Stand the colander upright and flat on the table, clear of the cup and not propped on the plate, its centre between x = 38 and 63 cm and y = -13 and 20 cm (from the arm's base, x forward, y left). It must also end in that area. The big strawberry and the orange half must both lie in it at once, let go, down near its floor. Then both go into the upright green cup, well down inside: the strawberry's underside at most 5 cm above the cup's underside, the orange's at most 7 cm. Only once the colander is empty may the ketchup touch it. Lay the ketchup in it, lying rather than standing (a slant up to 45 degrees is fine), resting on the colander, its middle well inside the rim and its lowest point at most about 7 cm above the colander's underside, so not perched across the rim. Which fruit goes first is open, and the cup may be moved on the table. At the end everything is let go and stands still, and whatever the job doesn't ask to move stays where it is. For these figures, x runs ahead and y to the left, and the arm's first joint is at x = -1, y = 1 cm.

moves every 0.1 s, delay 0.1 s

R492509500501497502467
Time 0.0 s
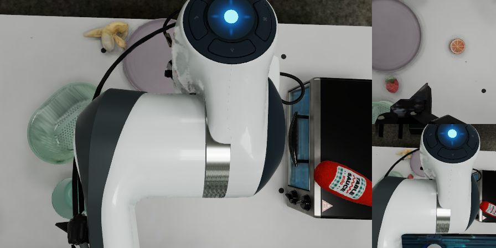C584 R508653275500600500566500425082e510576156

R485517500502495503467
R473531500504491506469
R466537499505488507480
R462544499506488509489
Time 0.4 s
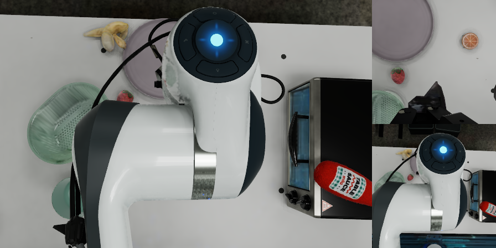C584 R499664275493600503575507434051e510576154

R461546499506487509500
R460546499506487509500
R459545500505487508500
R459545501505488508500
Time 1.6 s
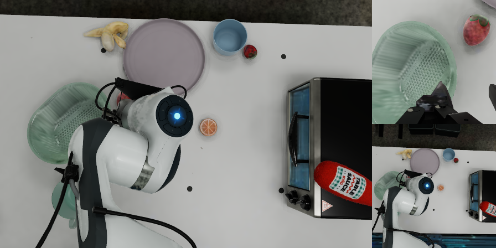C584 R457716274457590508588544485050e504582173

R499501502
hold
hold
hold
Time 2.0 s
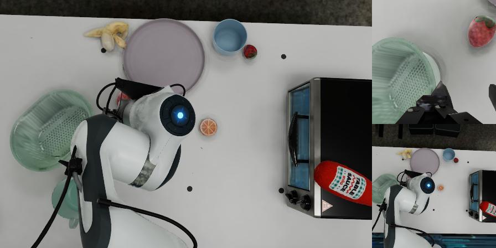C584 R456717275455589508588545485050e504582174

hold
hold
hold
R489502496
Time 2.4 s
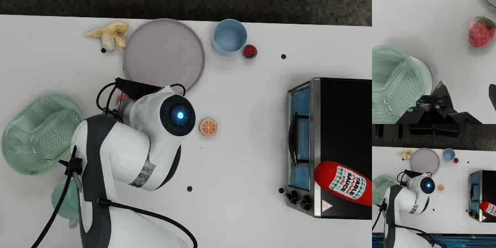C584 R456717275455589508588545485050e504582174

R479505492
R463510487
R455513485
R455527489
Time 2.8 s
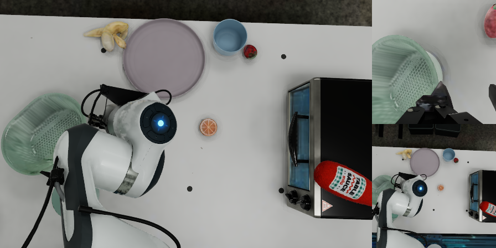C584 R443720269455589508588545485050e500584176

R459539495
R472544503
R479538507
R488523507
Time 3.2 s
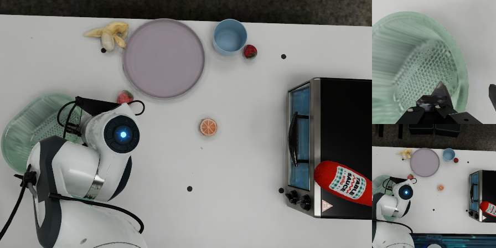C584 R430736268456589508588545485050e495590184

R491516504
R494507502500500500460
R498503501500500500460
R500500501500500500460
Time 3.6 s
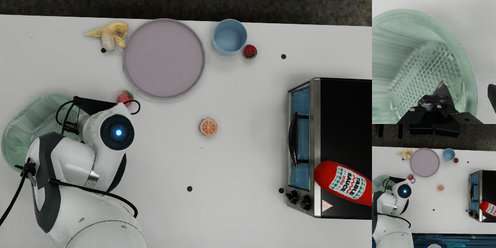C584 R427740269456589508588545485037e493593189

R500500501500500500463
R500500500500500500472
R500501500500500500482
R501501499500500500485
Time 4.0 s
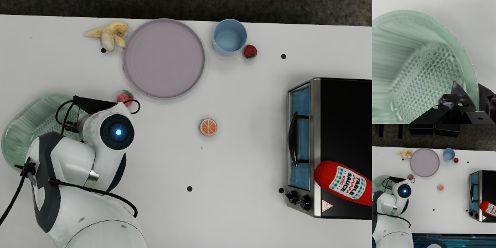C584 R427740269455589508588545485015e493593189

R501501499500500500485
R500489499500500500485
R500477499
R500456499
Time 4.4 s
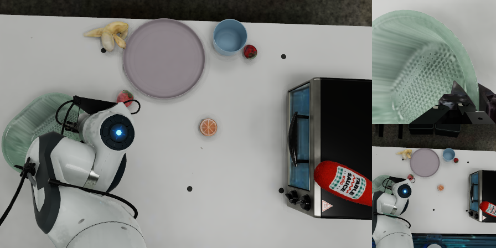C584 R427736269455589509588545485015e494591185

R500445499
R507439498
R513440497
R534456494499495499490
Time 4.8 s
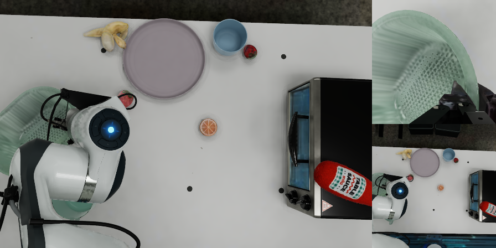C584 R429712269455589509588546485015e498583173

R550471491500490499490
R563490490499489500490
R561496490500490501490
R559499489500490500490
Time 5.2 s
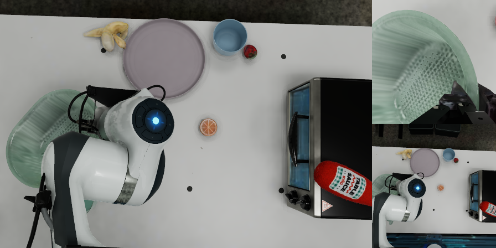C584 R456705265455589501589545500015e505578164

R560499490500490500490
R561498490499490500490
R561498491500490500490
R560501491500489500490
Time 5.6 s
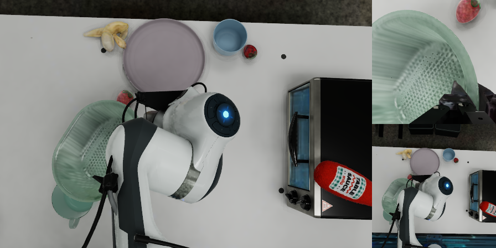C584 R480705262455589496589545511015e510578163

R558505490500489500490
R545526494499493500490
R531546497499496500490
R511560500
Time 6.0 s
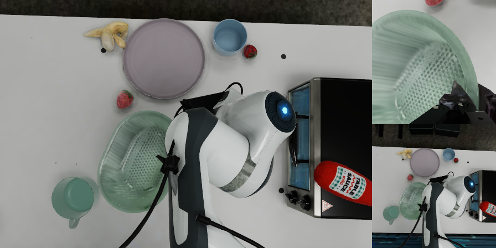C584 R499715259456589489587545521015e514580169

R502559503
R498544503
R498535502
R499520503
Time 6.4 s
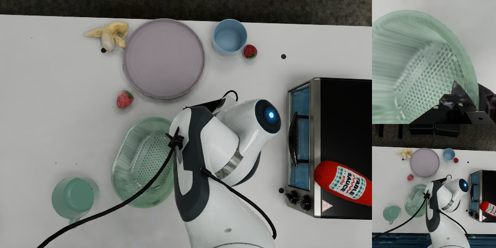C584 R500736259456589489587545521015e515586182

R499513503
R500505503501500500535
R500504502501500500535
R500503501501500500535
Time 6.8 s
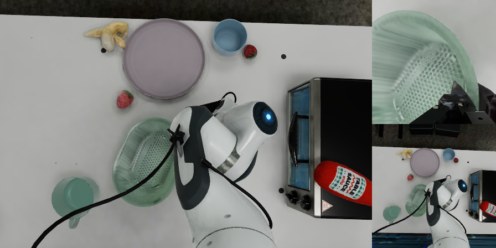C584 R500740259456589490587545521024e515588185

R499501501500500500526
R500500501500500500517
R500500501500500500508
hold
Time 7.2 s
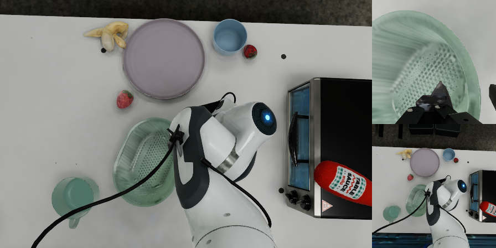C584 R500740259456589490586545522050e516588185

hold
hold
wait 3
R503488501500503497500
R505475502500506494500
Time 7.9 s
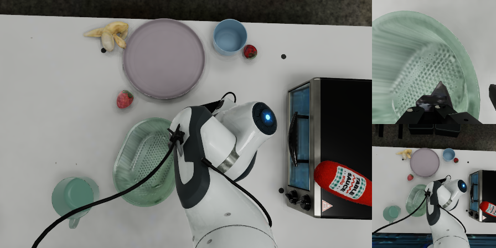C584 R501737260458590491588543519050e515585180

R512456503500510488526
R518448504500513485526
R537464516500515482523
R550483525499515483514
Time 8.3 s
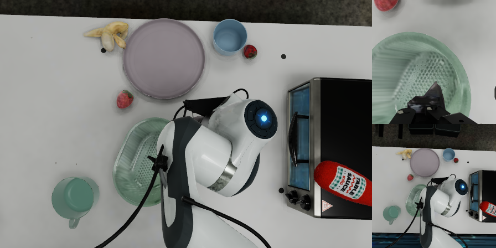C584 R509720264475597498597526503071e513581173

R549514527498515482505
R536527523499515482500
R515529511500511487500
R506522503500507492500
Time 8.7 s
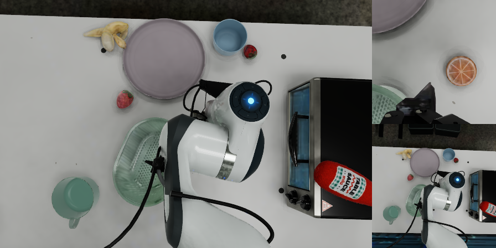C584 R524729274498600500598502483076e512584178

R504508499500503497500
hold
hold
hold
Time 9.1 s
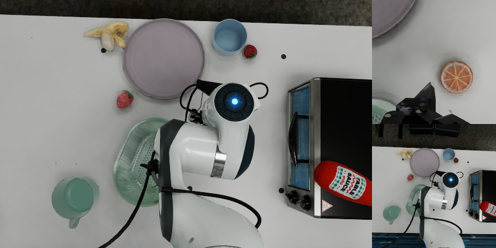C584 R525731274501600500598499480076e511585181

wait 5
R499510500
R499520500
R499535501
R499541502
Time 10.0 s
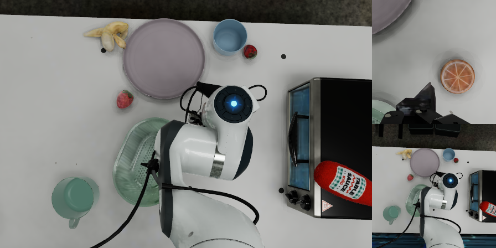C584 R525738273501600500598499480076e511588184

R500537502
R500530503
R500519503
R499514502
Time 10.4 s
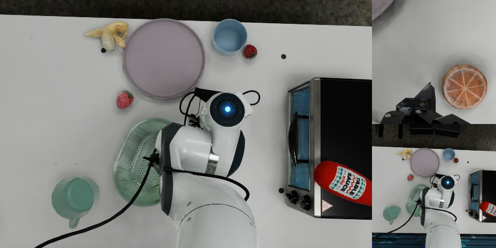C584 R525751273501600500598499480076e511593192

R500506502500500501460
R500503502500500501460
R500501502500500500460
R499501501500500500460
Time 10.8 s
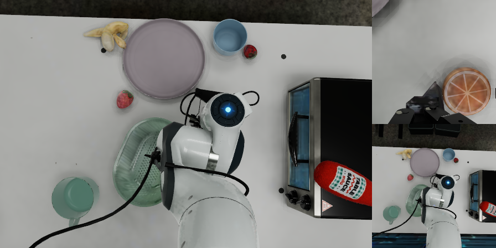C584 R525752273500600500598500480054e511594193

R499501501500500500460
R500501501500500500460
R500501501500500500460
R500501501500500500460
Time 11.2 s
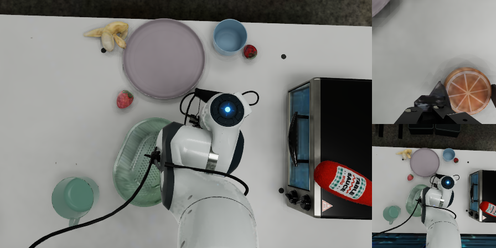C584 R525753273500600500598500480052e511594193

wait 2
R500488500
R500475500
R500453498
R500441497
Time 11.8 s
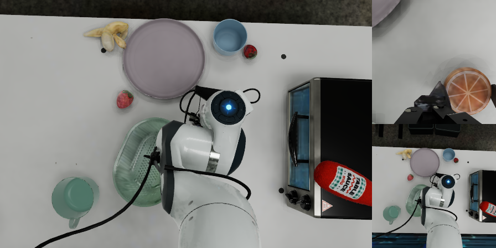C584 R525743274500600501598500480052e511590187

R493437494
R487440491
R466460482
R450478475
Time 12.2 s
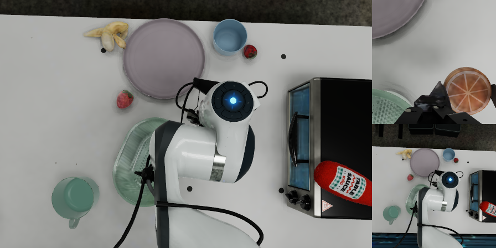C584 R519719271500600500598500480052e510581172

R438496471
R440499473
R447510476
R448521477
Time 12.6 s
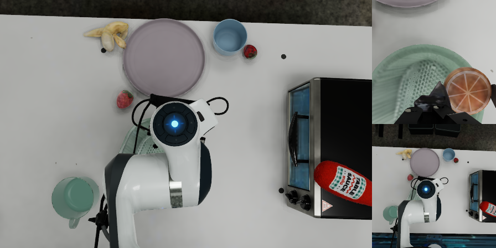C584 R493719259500600500598500480052e506579165

R467544485
R484559493
R499562500
R498554502
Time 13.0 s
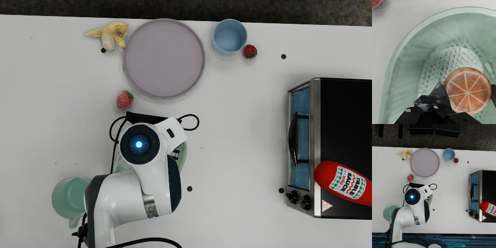C584 R485741254501600500598499480052e502582173

R497532502
R499520502
R500507501501500500519
R500502500500500500519
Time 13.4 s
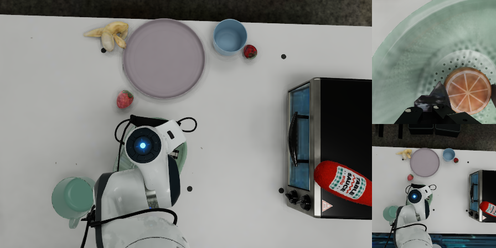C584 R484751255501600500598499480052e500588183

R500500500500500500519
R500500500500500500513
hold
hold
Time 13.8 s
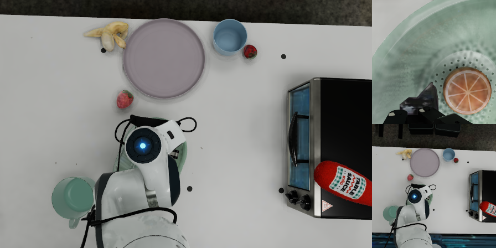C584 R484751255501600500598500480071e500587182

hold
R500489499
R500477499
R500458498
R501448498499501500500
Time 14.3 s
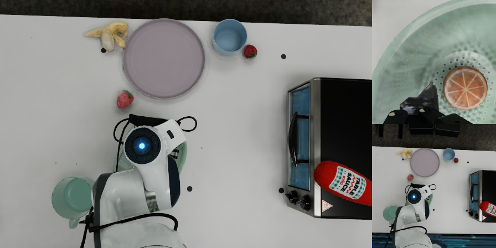C584 R484743255500600501598500480071e501584176

R498443503499503500500
R495443507500505500500
R483461526500505500500
R474479540499504499500
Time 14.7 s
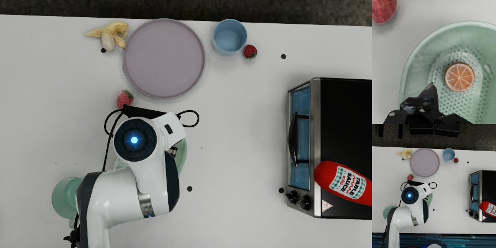C584 R481720259500600502597501474071e503580168

R468497552498503499500
R469501553499503499500
R470502551500504500500
R469506550499504500500
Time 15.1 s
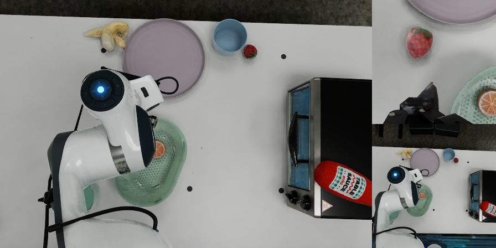C584 R467719281500600501595500469071e498587181

R474518542499504500500
R480526534499504499500
R490524516
R496517508500502500500
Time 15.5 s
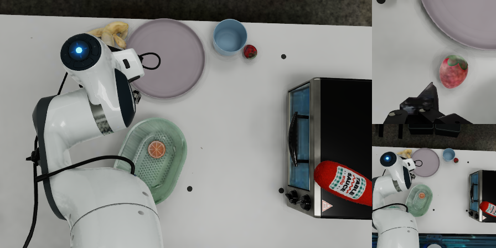C584 R457730294501600500593499464071e493598194

R502506501
hold
hold
hold
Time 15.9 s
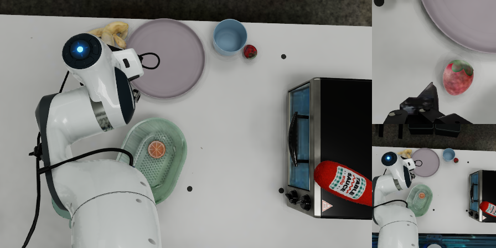C584 R458731294500600500593500463071e492600195

hold
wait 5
R500508501500505500500
R500515501500510500500
R501529502501513499500
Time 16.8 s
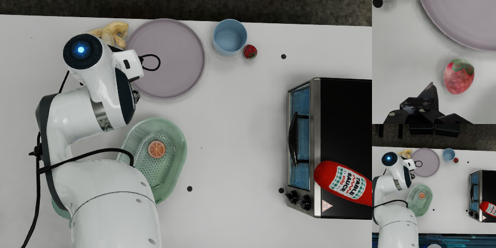C584 R458734294500600500590500456071e491601196

R501536502501515499500
R500536502500509499500
R500531502
R500520503
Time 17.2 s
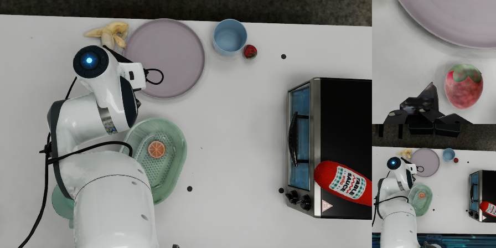C584 R458749294501600500583499445071e489607201

R500514502
R500506502501500500460
R500502502500500500460
R500501501500500500460
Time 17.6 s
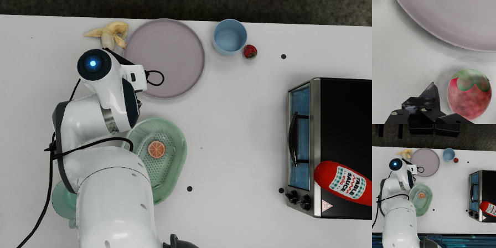C584 R458752295500600500583500445059e488609202

R500501500500500500460
R500501500500500500460
R500501500500500500460
R500500500500500500460
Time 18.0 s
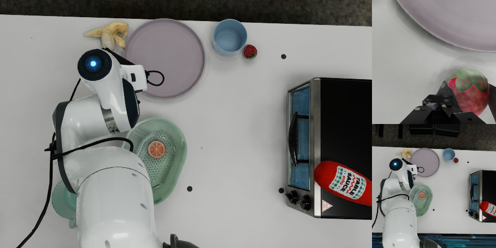C584 R458752294500600500583500445040e488609202

R500500501500500500460
R500488501
R500475500
R501453498
